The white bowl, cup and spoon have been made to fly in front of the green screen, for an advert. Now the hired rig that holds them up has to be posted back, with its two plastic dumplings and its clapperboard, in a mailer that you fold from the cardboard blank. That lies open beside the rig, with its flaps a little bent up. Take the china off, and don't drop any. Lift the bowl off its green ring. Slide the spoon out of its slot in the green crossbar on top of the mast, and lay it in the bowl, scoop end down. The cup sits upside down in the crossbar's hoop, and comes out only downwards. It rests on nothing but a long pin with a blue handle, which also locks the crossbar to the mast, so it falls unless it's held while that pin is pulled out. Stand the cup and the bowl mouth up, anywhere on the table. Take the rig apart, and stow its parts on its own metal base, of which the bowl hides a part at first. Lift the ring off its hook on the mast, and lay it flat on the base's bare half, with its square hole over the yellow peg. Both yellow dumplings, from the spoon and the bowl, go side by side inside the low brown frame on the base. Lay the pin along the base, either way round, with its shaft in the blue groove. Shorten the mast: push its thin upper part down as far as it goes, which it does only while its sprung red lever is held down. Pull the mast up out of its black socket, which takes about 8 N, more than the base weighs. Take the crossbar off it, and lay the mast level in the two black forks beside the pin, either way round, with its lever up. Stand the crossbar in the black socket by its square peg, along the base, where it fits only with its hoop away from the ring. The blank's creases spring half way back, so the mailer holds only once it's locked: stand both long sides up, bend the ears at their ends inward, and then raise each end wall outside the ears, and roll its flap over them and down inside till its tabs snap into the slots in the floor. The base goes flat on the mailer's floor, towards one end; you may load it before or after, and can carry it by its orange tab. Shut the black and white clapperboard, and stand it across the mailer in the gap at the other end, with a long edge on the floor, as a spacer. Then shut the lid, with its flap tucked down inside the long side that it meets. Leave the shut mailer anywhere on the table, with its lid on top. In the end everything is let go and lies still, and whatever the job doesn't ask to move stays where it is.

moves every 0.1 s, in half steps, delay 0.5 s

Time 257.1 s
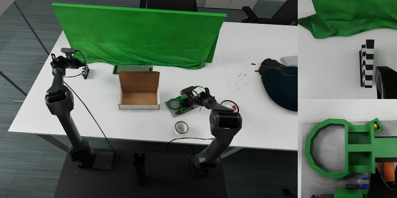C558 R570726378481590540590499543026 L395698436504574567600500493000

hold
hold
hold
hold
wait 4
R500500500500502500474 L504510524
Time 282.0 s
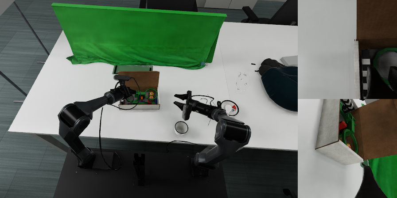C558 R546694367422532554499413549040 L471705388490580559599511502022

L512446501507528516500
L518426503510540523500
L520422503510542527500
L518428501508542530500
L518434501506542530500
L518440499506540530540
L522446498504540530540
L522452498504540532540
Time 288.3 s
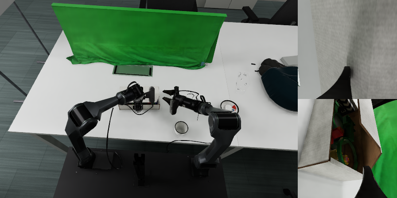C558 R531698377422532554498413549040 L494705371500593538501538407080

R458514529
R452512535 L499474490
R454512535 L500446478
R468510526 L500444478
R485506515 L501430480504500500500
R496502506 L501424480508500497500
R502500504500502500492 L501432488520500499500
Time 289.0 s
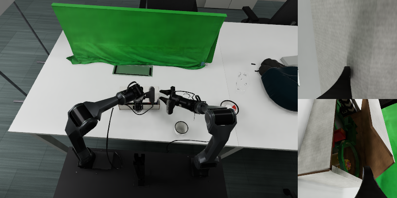C558 R524702380421530554498411546040 L495705371500593538501538407080

R502500504500502500492 L500444498530498498500
R502500504500502500485 L499460514540498499492
R502500504500502500485 L497474520546498501492
R502500502500502500485 L500480524548500499485
R500500502500500500488 L504482524546502499485
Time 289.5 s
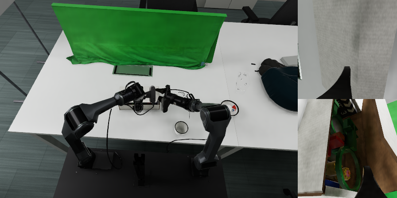C558 R520703383421530554498411546036 L495695365500592539501539408080

R500498502498500500490 L503488520536502498485
R500494502494500500493 L505496516526502496485
R500496500494500500500 L505506510516502495485
R500496500 L504512506510502497485
R500496500 L504514506506502498488
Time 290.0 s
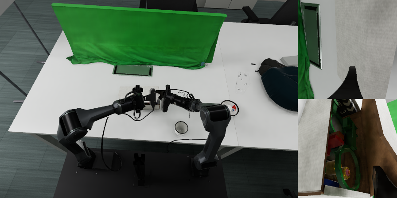C558 R520703383421530554498411546009 L494692367498578562501562422060

R500496500 L505518508504502498494
R500496498 L505522512
L503526516
L504524522
L504526526
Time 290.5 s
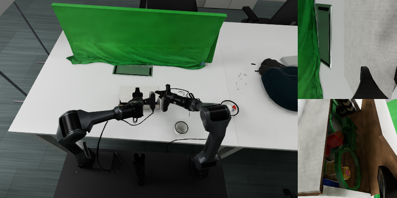C558 R520703384421531554499412548003 L494695367499572569501569428034

L502524532
L502520536
L501514540
L501510542
L499508548
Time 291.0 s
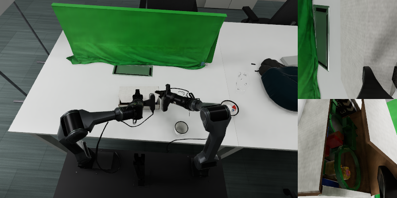C558 R520703384422531554499413549003 L494700368500572569502569428032

R498498496 L497508550
R496498494 L493510547502500506500
R491498491 L489510541502498506500
R489500489502494500499 L486512535502496506500
R489500489502494500499 L486512533502496506500
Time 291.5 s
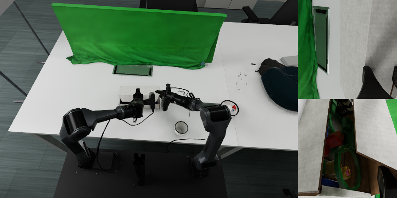C558 R521703385423532555500413549003 L496701372502572570502570428032

R487500487502492500499 L486512531502496506500
R487500487502492500499 L486514527502496506500
R487500487502492500499 L485514521502496506500
R487500487502492500499 L485514519502496506500
R487500487502492500499 L485514515502496506500
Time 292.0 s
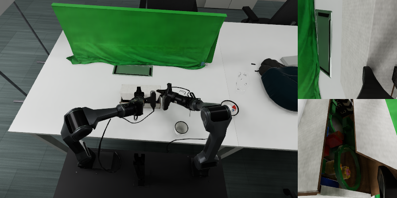C558 R522703386424532557501413550003 L497701374503571570501570428032

R487498487502492500499 L487516509502496506500
R487500487502492500499 L487516509500496506500
R489500489502494500499 L487516509500496506500
R489498489502494500499 L487514511500498506500
R489500489502494500499 L489514509
R489500489502494500499 L489514509500498506500
R489500489502494500499 L487514511500498506500
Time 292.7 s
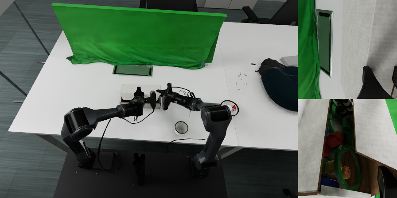C558 R522703386424532557501413550003 L497701374503571571502571429032

R489498489502494500499 L489514511498498506500
R489498489502494500499 L489514509498498506500
R489500489502494500499 L489514509498498506500
R491498493 L490508507
R493498492500496500499 L492502505500500504500
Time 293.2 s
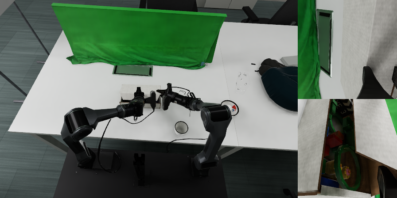C558 R522703386424532557501413550003 L497701374503570571502571430032

R494498494 L492500505
R496496496 L494496502500500502510
R498496498500500500499 L496490500500500500510
R500496498 L498486502500500500505
R498496500 L496486504
L496486504
L496486504
L496486504
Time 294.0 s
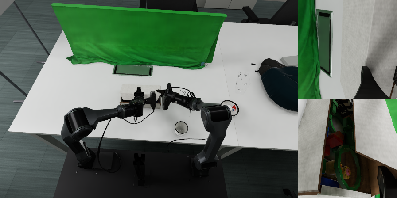C558 R522703386424532556501413550003 L497701373503571571502571429041

L496486504
L498488504
L498488504
L500490504
L502492504
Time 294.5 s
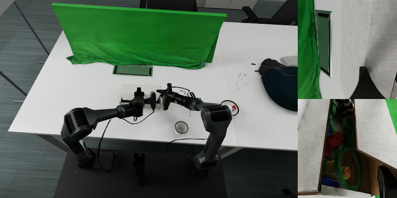C558 R522703386424532556501414550003 L497701373503571570500570429041

L502492504
L502492502
L502492502
L502494502
L502494502
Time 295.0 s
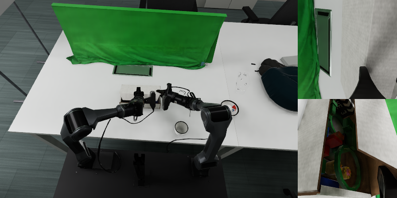C558 R522703385424532556501414551003 L496701373502571570501570429041

L502494502
L502494502
L502494502
L502496502
L502496502
L502496502
L502496502
L502496502
L502496502
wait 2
L501490492
L501484484
L501470480
L501462480
L499474486
L499490492
L498508494
L498518494496500504500
L498522494494502506500
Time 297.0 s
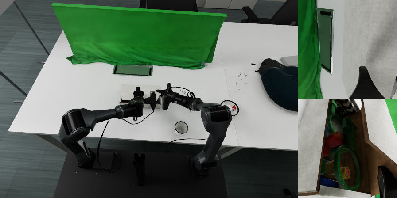C558 R522702386424532556501414550003 L496696371502571571502571429042

L498520494496502506500
L500520494496500504500
L498518494
L498518494
L498514494
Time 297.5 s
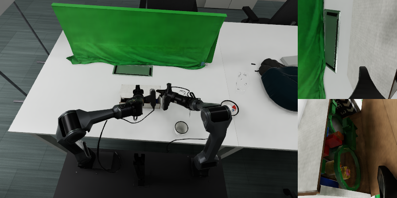C558 R522703386424532556501413550003 L496692371503569572504572431042

L500512496
L500508498
L500504498
hold
hold
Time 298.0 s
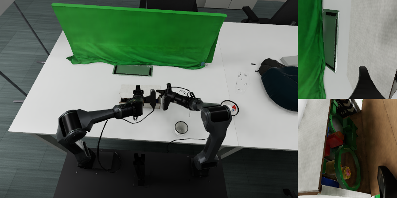C558 R522703386424532556500413549003 L496693371502570572503572430042

hold
L501486486
L500472472
L499470488500504502500
L497468512
L500474532502506502500
L501480542502506502500
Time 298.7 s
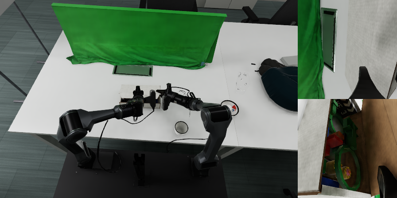C558 R522703386424532556500413549003 L496694370502570571503571430042

L502496530
L507512516
L505522514
L505530514
L505532518
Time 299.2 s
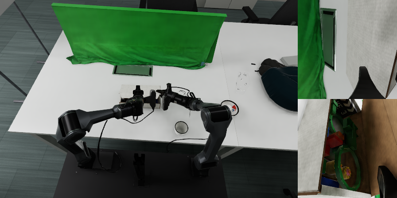C558 R522703386424532556500413550003 L495691371501571570499570429042

L505528518
L503522518
L503520520
L502518526
L502516528
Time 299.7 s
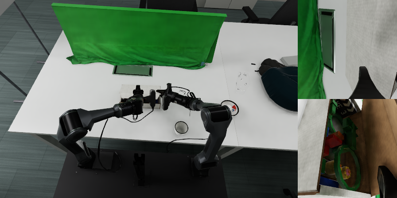C558 R522703386424532556501414550003 L495696372502572570499570428042

L502512532
L502506534
L504500536
L506490536
L508486530
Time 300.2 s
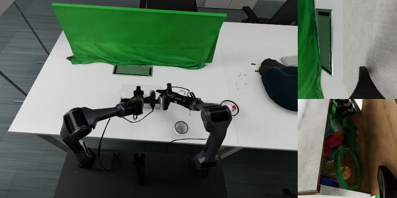C558 R522703386424532556501414550003 L495701375502572570499570428042

L507486520
L509488511
L509490509
L509490509
L506494502
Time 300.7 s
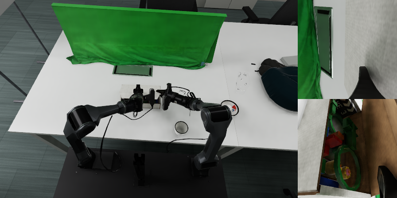C558 R522703386424532556500413550003 L495703380501572570499570428042

L504500494
L504500494
L501502490502500500492
L499506484500500500492
L499504486
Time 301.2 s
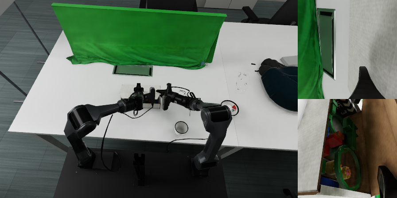C558 R522703386424532556500413550003 L495702381502572570498570429042

L499502490
L497498492
L498498494
L498498494
L498498494
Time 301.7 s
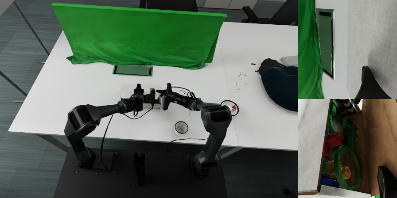C558 R522703386424532556500413550003 L496703380502571570498570429034

L498498494
L498498496
hold
hold
hold
hold
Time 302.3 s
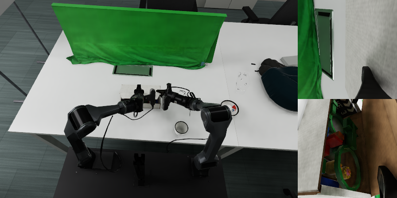C558 R522703386424532556500413550003 L496704379502571570498570429034

L499480480500500500510
L499460460500500500510
L498446444500500500505
L494444438
L492444438
L490444439
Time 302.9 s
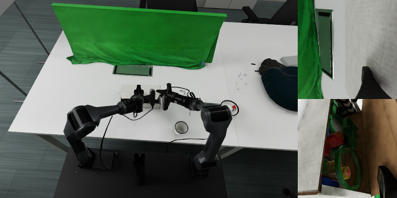C558 R522703385423532556500413550003 L496703379503571570498570429039

L493462460
L497478480
L499492510
L500496530
L503496544
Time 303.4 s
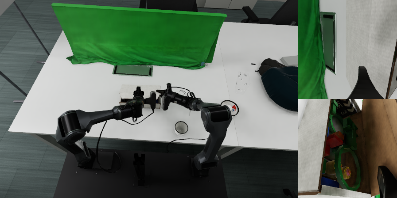C558 R522703385423532556500413550003 L496691366503570571498571430044

L503500550
L507504550
L509506549
L508506535
L508506522
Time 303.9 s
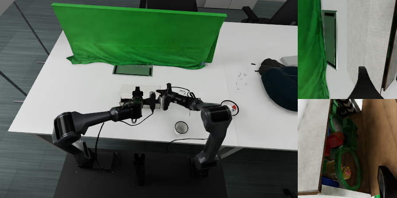C558 R522703385423532556500413550003 L494687367502570571498571430044

L507514508
L508524503
L508532499
L504538500
L502528502
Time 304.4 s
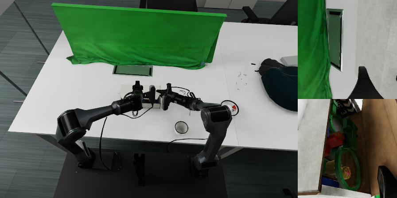C558 R522703385423532556500413550003 L495688374502570571498571430044

L504526502
L506526502
L506528502
L506532502
L506536504
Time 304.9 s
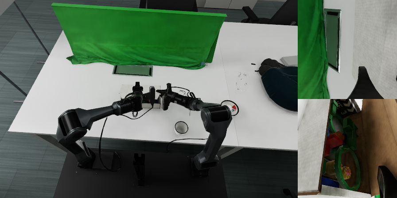C558 R522703385423532556500413550003 L495691374502571571499571429044

L504540504
L504536504
L504530502
L504526502
L502524502
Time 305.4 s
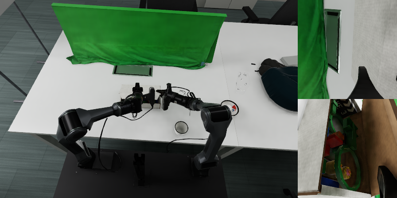C558 R522703385423532556500413550003 L495692374503570572500572430044

L502524502
L504524502
L504520500
L502514500
L500508500
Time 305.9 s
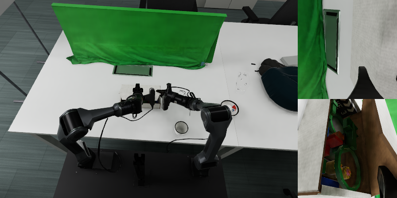C558 R522703385423532556500413550003 L495694374503570572500572430044

L498504500
hold
hold
hold
L496508506
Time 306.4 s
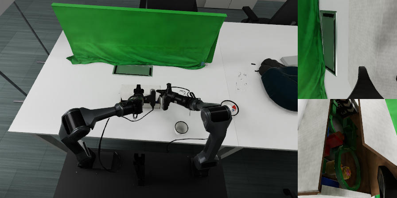C558 R522703385423532556500413550003 L496697374503571571498571429044

L497516510
L499520518
L500518522
L498512526
L498508532
L499498536
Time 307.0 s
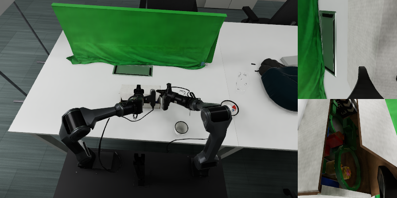C558 R522703385423532556500413550003 L496698375503571570499570429044

L499492538
L498488530
L498486522
L499484516
L499484514
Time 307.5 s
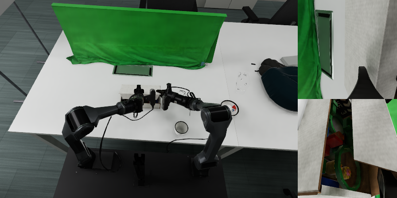C558 R522703385423532556500413550003 L496702378503572569499569428044

L499484512
L498488504
L498494498
L500498494504500498492
L499502490504500498492
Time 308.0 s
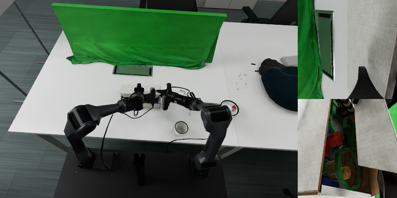C558 R522703385424532556500413550003 L496703381503572569498569428044

L499502486504500500492
L499504484502500500495
L499502486
L499500488
L499498488
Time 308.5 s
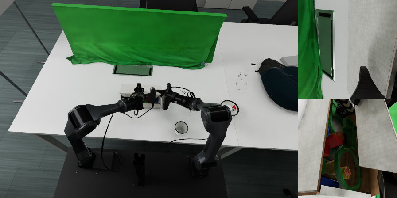C558 R522703386424532556501414550003 L496703381502572569498569428037

L499498488
L499500488
L501498490
L499498492
L500498494
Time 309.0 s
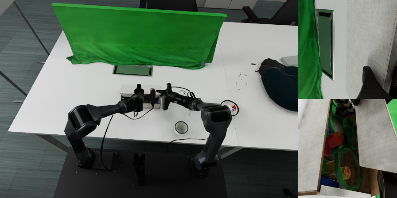C558 R522703386424532556501414550003 L496704380502571570499570429032

L502498494
L502500496
hold
hold
hold
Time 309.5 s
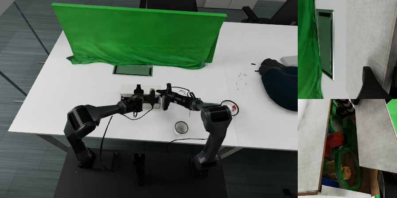C558 R521702385423532556500413550003 L496704380503571570499570429033

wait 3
R502502500500500500521
R502502500500500500521
R502502500498502502513
R502504500494504502500
R502504500494504502500
R502504502494504502500
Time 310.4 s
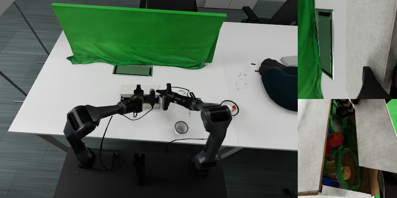C558 R521702385423532555499413549010 L496704379502571570499570429033

R504506502494504502500
R504506502
R525498484
R546490467
R563482454
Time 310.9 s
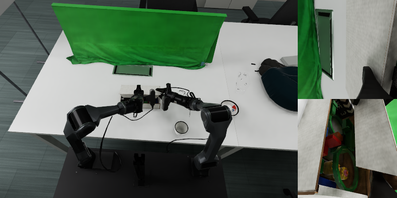C558 R521702385423531555499412548022 L496704379502571570498570429033

R567476449
R569474449500496498500
R569474451
R553480460
R546484465 L500502498
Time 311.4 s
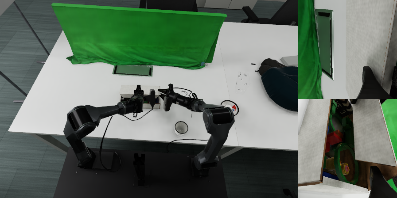C558 R527700382424532556500413549022 L496704379502571570498570429033

R542484469 L500506496
R540486471 L500508496
R534488476 L500510494
R527492478 L498510494
R521496483 L498510494
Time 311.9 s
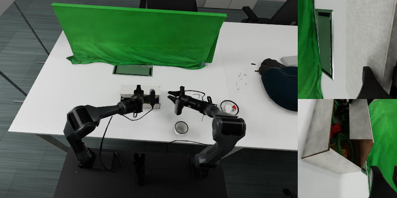C558 R540694374424532556500413549022 L496704379502571570498570429033

R511500487 L499514492498500500500
R505502490 L499518490496500500500
R501502492 L499518490
R502504494 L499522488
R502504494 L499524486494500502500
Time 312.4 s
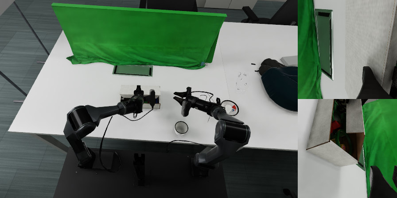C558 R547691371423532556500413548022 L496704379502571570499570429033

R502504494 L499524486
R502504494 L499520490
L499518490
L499518490
L499518490
